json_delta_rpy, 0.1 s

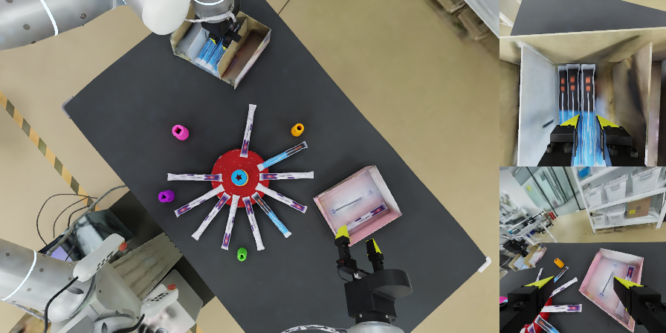R 704 -264 201, 56 53 -64, 37 -85 -37, 85. L 800 364 28, 0 0 -100, 32 -95 0, 24. Camera 601 -7 845, 3 4 -100, 77 -64 0

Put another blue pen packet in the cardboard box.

{"left": {"position": {"x": -0.8, "y": 0.1, "z": 7.6}, "rotation": {"roll": 0.0, "pitch": 0.1, "yaw": 0.0}, "grip": 0.37}}
